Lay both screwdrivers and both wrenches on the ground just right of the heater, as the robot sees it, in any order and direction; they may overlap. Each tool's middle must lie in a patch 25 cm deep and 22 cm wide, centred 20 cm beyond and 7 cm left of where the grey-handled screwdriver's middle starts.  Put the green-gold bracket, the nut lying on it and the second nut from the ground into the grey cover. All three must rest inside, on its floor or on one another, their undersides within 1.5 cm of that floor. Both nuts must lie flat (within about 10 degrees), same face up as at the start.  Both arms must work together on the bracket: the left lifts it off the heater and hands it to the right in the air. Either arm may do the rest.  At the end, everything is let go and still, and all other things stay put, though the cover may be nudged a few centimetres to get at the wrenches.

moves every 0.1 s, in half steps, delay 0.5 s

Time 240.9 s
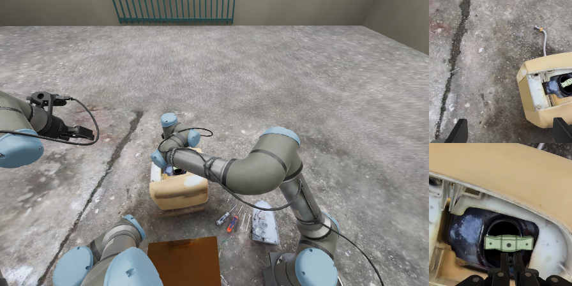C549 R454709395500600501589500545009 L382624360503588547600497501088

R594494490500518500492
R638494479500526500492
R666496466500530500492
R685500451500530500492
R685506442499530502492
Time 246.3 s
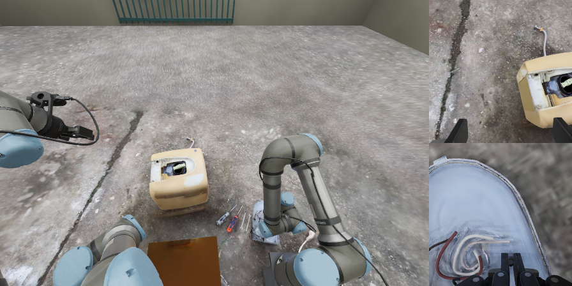C549 R601795341500600500592500461009 L382624360503588547600497501088

R500500500500500500511
hold
R499488502
R499476502
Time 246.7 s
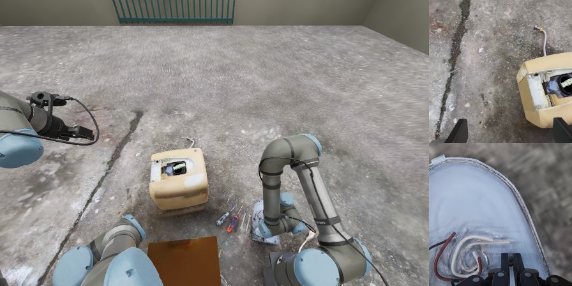C549 R601796341500600500592500461009 L382624360503588547600497501088

R500476500
R501476498500500500524
R501474498500500500524
R501476498500500500524
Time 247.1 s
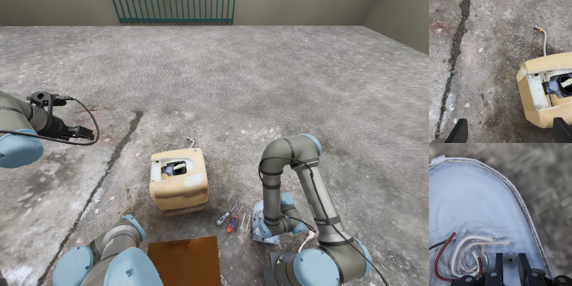C549 R601795341500600500592500461019 L382624360503588547600497501088

R501476498500500500511
R501472498
R501474498
R500488500
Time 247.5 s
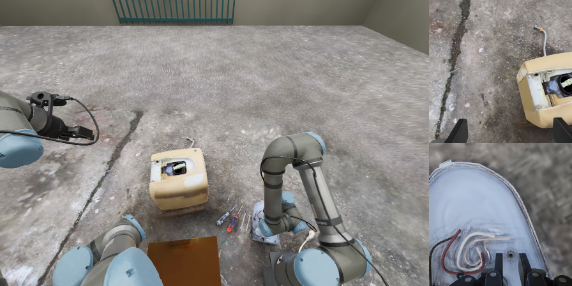C549 R601790341500600500592500461033 L382624360503588547600497501088

hold
hold
hold
hold
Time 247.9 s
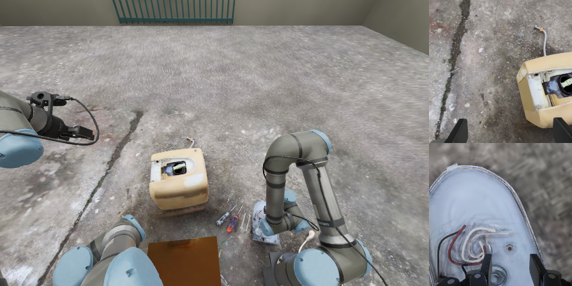C549 R601786341500600500592500461044 L382624360503588547600497501088

R492500502500502500500
R468502511498506503500
R431504522495512509500
R394506530491518515500
R363504531489522519500
R341500525484526519500
R328496517481526517500
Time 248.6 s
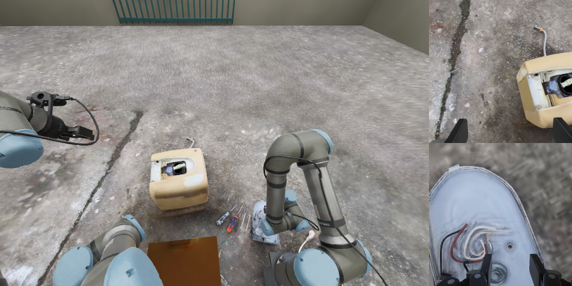C549 R599786342500600500592500460044 L382624360503588547600497501088

R323490505477526515500
R326486495476524514500
R341480485475524511500
R363480480477520507500
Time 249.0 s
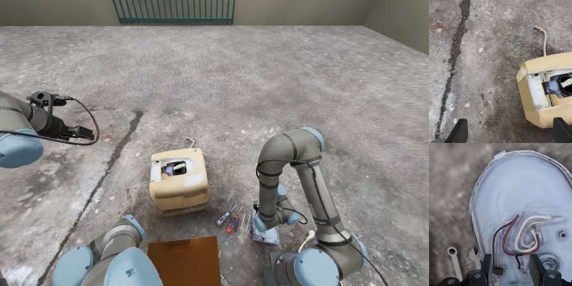C549 R576787347488599494585507448044 L382624360503588547600497501088

R395482477482514503500
R433488484489508503500
R471494494495504501500
R493498500
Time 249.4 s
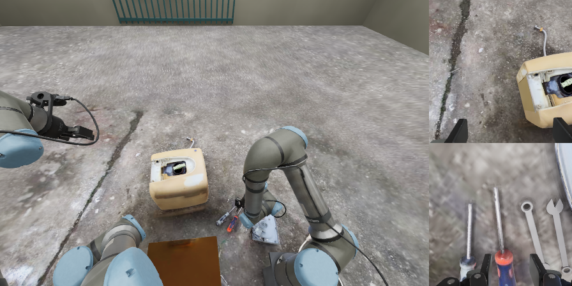C549 R542784346477595480574504432044 L382624360503588547600497501088

hold
hold
hold
R490506497
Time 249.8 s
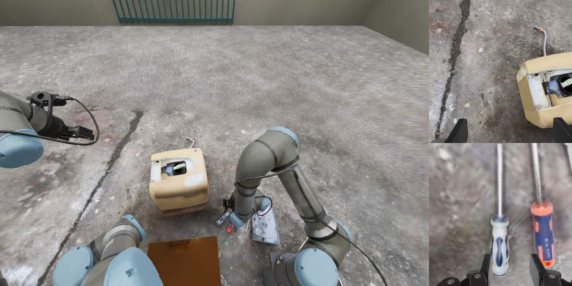C549 R530782343474593475570500429044 L382624360503588547600497501088

R481514493
R481516493
R482516492
R482518492
R482518492
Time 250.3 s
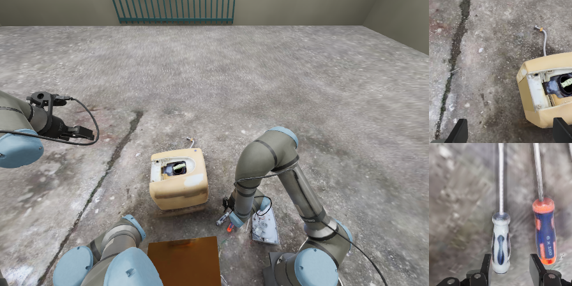C549 R530782344474593475570500428044 L382624360503588547600497501088

R486520492
R487524490
R492524490
R493524491
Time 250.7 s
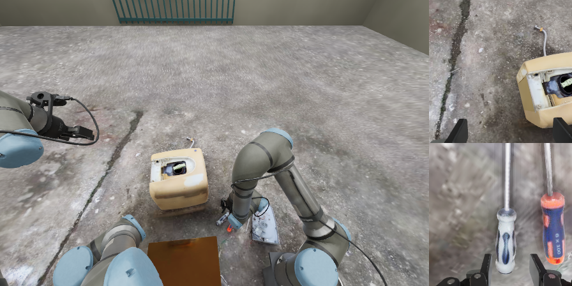C549 R526785342474593475570500428044 L382624360503588547600497501088

R493526491
R493524491
R493526491
R493528491
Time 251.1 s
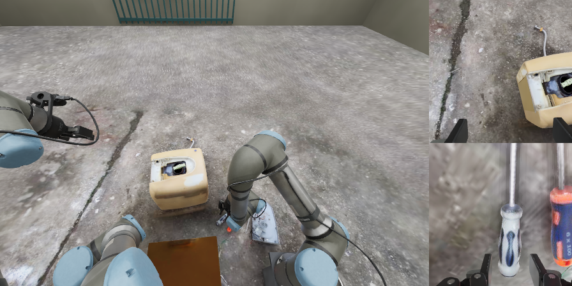C549 R524788341474593475570500428044 L382624360503588547600497501088

R495526492
R499516495
R500508496
R499508497
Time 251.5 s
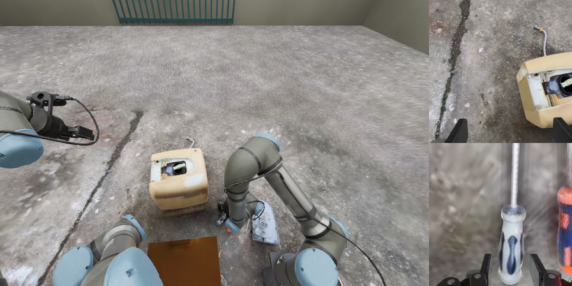C549 R522792340474593475570500428044 L382624360503588547600497501088

R499508497
R499508497
R499508495
R500506496500500500460
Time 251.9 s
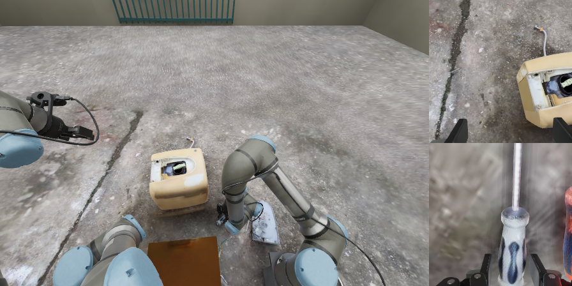C549 R522795339474593475570500428044 L382624360503588547600497501088

R499506497501500498460
R501504498501500498460
R502504497501500498469
R511488497500500500469
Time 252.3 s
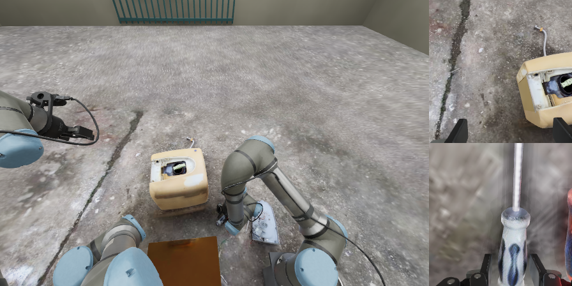C549 R521796339474593475570500428044 L382624360503588547600497501088

R514480496498500499469
R514474499
R513480501
R521480501
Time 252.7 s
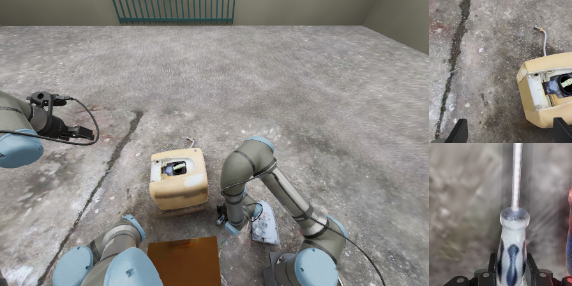C549 R521796339474593475570500428031 L382624360503588547600497501088

R518480501
R519482500
R521480501
R521482501
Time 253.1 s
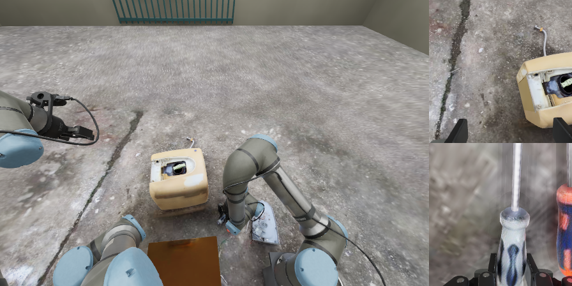C549 R523793339474593475570500428031 L382624360503588547600497501088

R518482501
R521480501
R519480500
R512490500
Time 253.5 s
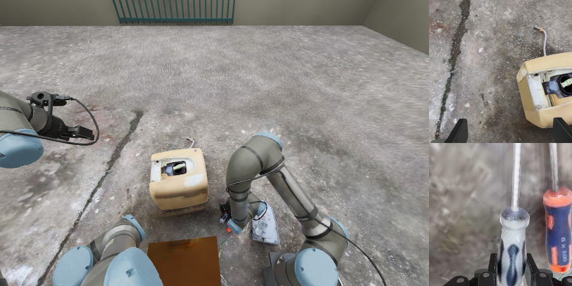C549 R527788340474593475570500428031 L382624360503588547600497501088

R503498499
hold
hold
hold
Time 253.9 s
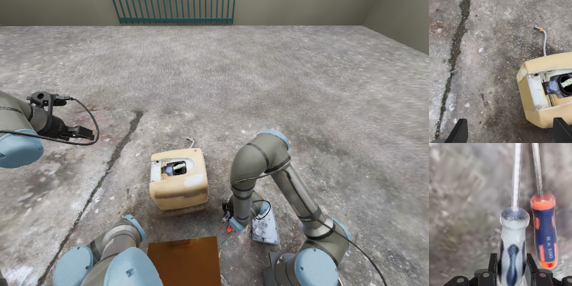C549 R530785340474593475570500428031 L382624360503588547600497501088

R496504511
R481512540503504502490
R461522586505510503490
R448530627507516504490
R441532663507520504490
R442528684507522504490
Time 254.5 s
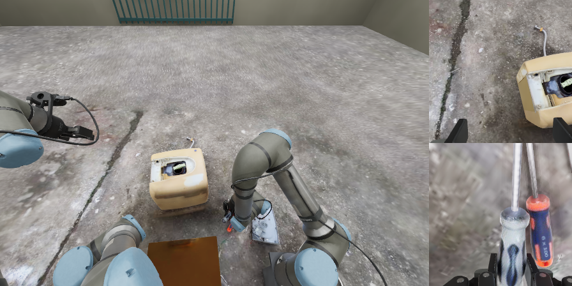C549 R530785340475593475570499428031 L382624360503588547600497501088

R448520695506524506490
R459510696508524507490
R470500684508522507490
R482494661507518504490
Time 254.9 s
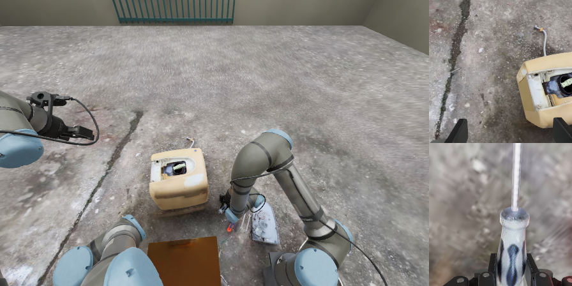C549 R520790366469593482562505422031 L382624360503588547600497501088

R491492625503514502490
R498496578502510501490
R502500532
R501504505
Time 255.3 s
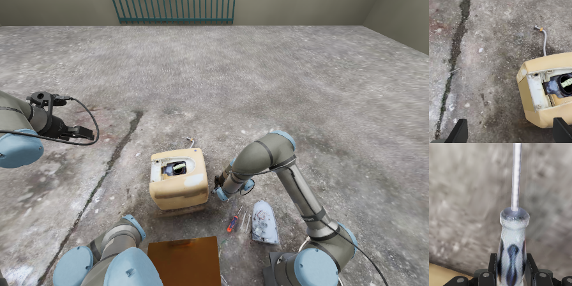C549 R512791398464593491551511415031 L382624360503588547600497501088

R502506497
R502506497
R501504498
R502504497
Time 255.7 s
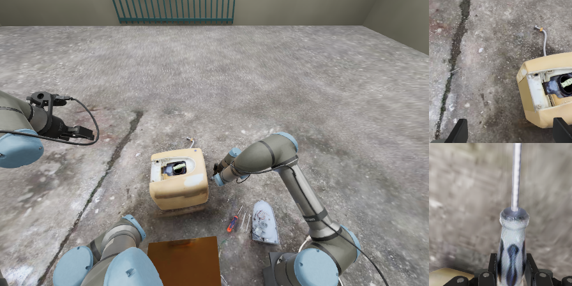C549 R511789415462592495545514412031 L382624360503588547600497501088

R501504498
hold
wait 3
R500510500
R500520500
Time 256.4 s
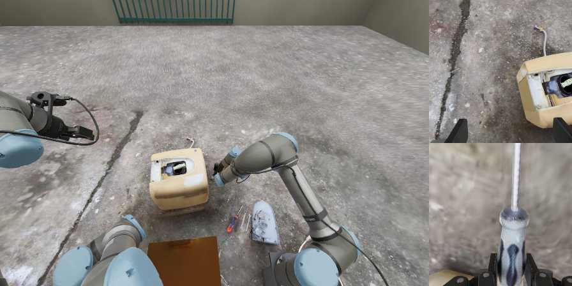C549 R511790415462592495544513411031 L382624360503588547600497501088

R500526500
R500526500
R500522500
R500518500
R499508502500500500514
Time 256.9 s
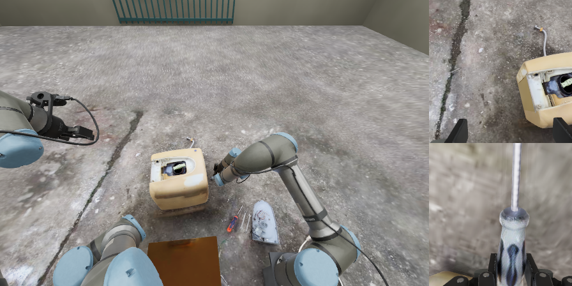C549 R511791415462592495544513411031 L382624360503588547600497501088

R500504500500500500512
R500500500500500500512
R501500498500500500507
R501488498
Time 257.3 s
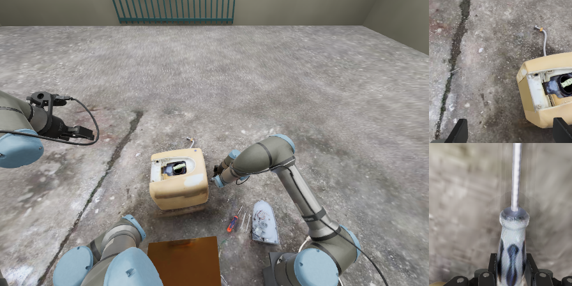C549 R511795415462592495544513411031 L382624360503588547600497501088

R502476497
R502474497
R502472497
R502472497
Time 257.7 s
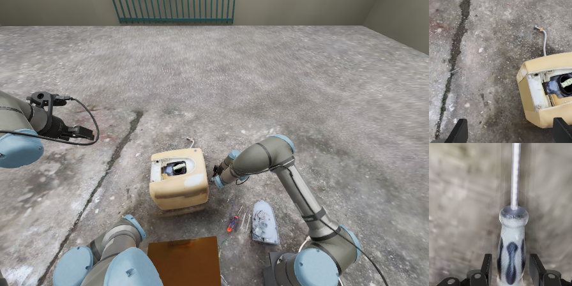C549 R511796415462592495544514411044 L382624360503588547600497501088

R501472498
R501472498
R499470497
R499472497
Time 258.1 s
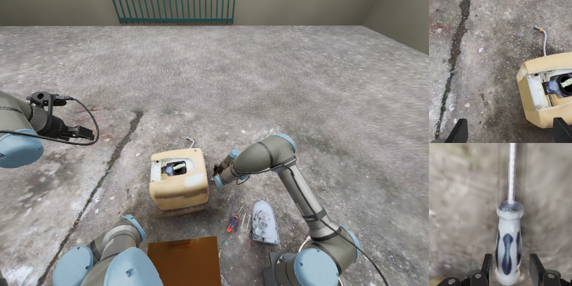C549 R512792414462592495544513411043 L382624360503588547600497501088

R499474497
R502470497
R502472497
R501484498
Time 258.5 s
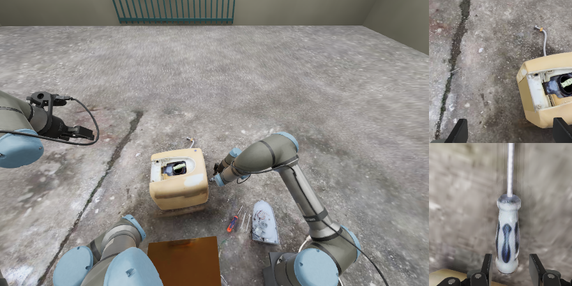C549 R512787414462592495544513411043 L382624360503588547600497501088

R500496500
hold
hold
R503500488501496498500
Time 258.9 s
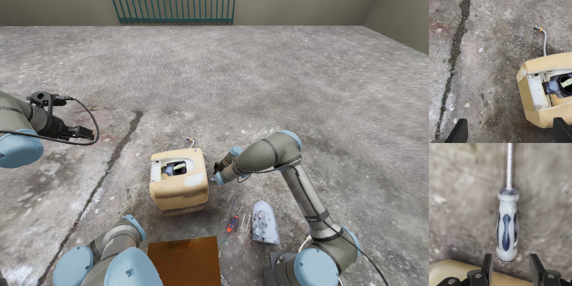C549 R512782413462592495544513411043 L382624360503588547600497501088

R509508454499490497500
R518520406498482496500
R531526361496474495500
R544524326494468494500
R557518306492462493500
R569508297492460493500
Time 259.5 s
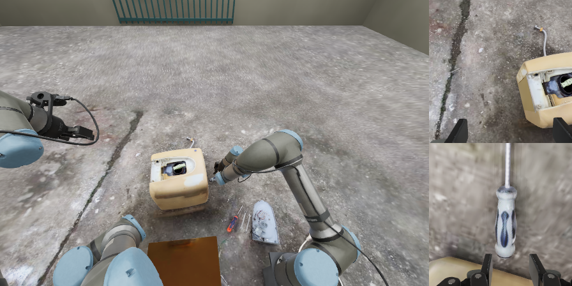C549 R513783410463593494547513412043 L382624360503588547600497501088

R577498299492460493500
R579488315494464494500
R575482342493470496500
R562480379495476497500
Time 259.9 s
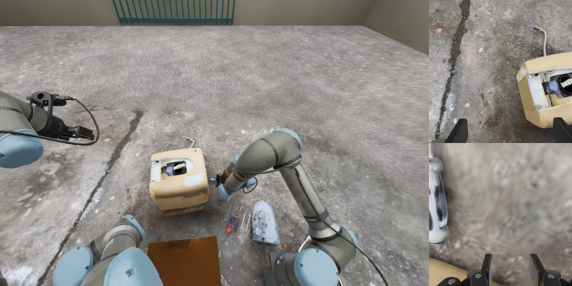C549 R522788376470594482565507425043 L382624360503588547600497501088

R539484426497484498500
R517492468498492499500
R501498494
hold
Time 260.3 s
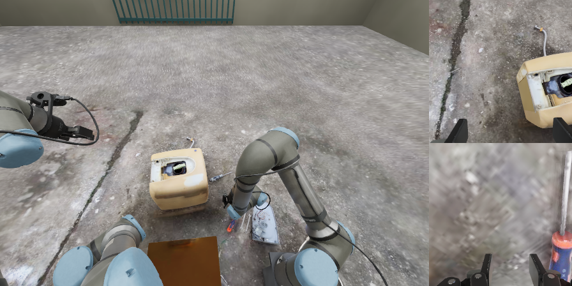C549 R535786345478594473579502439043 L382624360503588547600497501088

hold
hold
hold
R498510496
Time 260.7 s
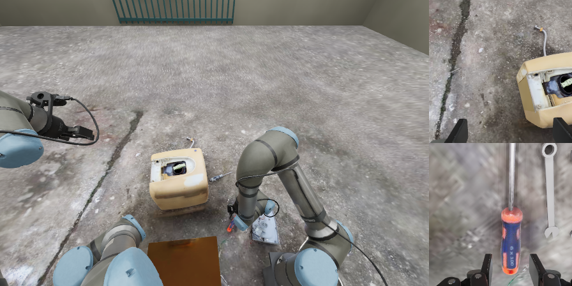C549 R540784336481593470583499445043 L382624360503588547600497501088

R498522492
R499520490
R499520490500498500500
R497522489
R499522490
R498522492
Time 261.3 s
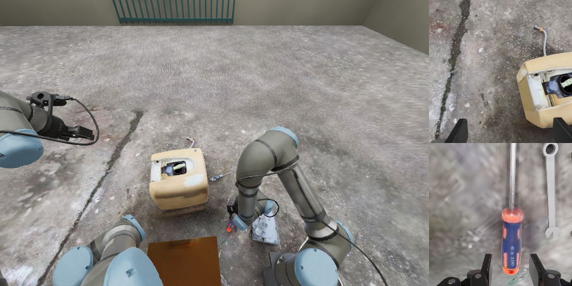C549 R540786336480593470583500445043 L382624360503588547600497501088

R496524491
R498520492
R497518494
R497520494
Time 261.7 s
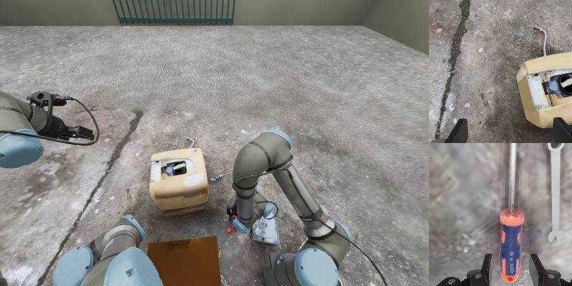C549 R539790334481593470584500445043 L382624360503588547600497501088

R496522491
R499514495
R499508497
R499508497
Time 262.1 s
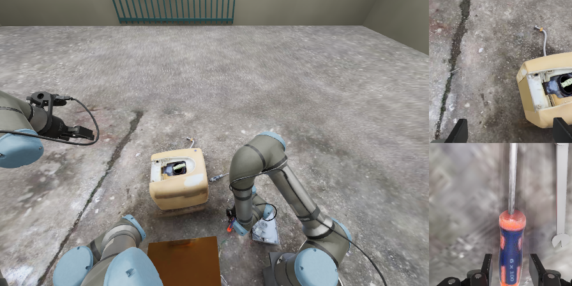C549 R539793333481593470584500445043 L382624360503588547600497501088

R500508496
R499508497
R499506497
R499506497500498500460
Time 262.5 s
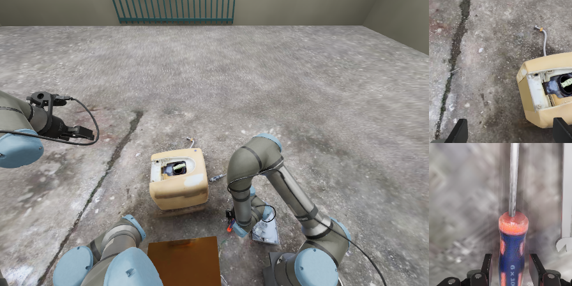C549 R538795332481593470584500445043 L382624360503588547600497501088

R501504498500498500460
R501502498500498500460
R501502498500500500470
R501492498500500500470
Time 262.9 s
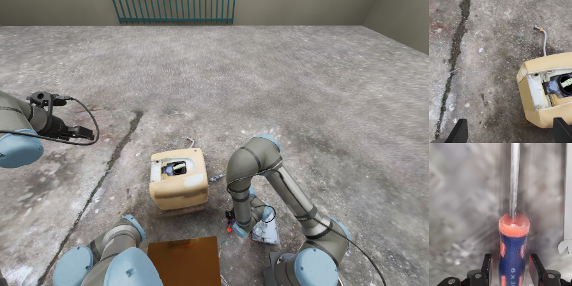C549 R538797332481593470584500445043 L382624360503588547600497501088

R501482498500500500470
R501472498
R500470500
R500470500
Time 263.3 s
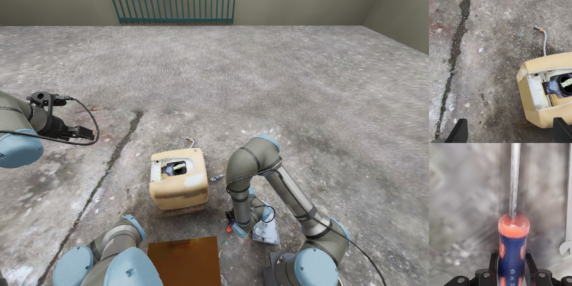C549 R538797332481593470584500446030 L382624360503588547600497501088

R500470500
R500482500
R500492500
hold
